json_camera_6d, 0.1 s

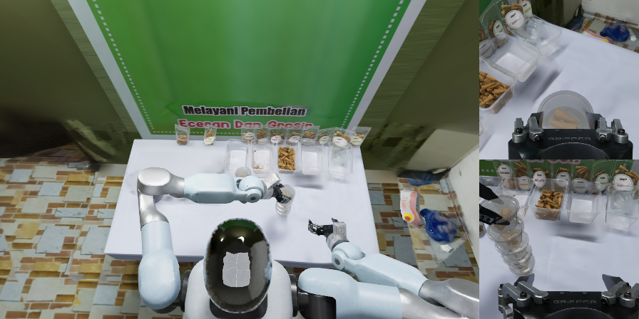R 351 260 1249, -4 -22 97, 100 -7 2, 97. L 217 152 1309, 59 14 80, 44 77 -46, 63. Camera 1441, -2 -51 -86
{"right": {"position": [0.351, 0.260, 1.249], "rotation": [-0.064, -0.972, -0.226, 0.997, -0.070, 0.020], "gripper": 0.097}, "left": {"position": [0.217, 0.152, 1.309], "rotation": [0.679, -0.618, -0.396, 0.437, 0.774, -0.459], "gripper": 0.063}}

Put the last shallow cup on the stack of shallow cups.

{"right": {"position": [0.351, 0.260, 1.249], "rotation": [-0.063, -0.972, -0.224, 0.997, -0.069, 0.019], "gripper": 0.098}, "left": {"position": [0.217, 0.156, 1.313], "rotation": [0.683, -0.616, -0.394, 0.429, 0.774, -0.467], "gripper": 0.098}}
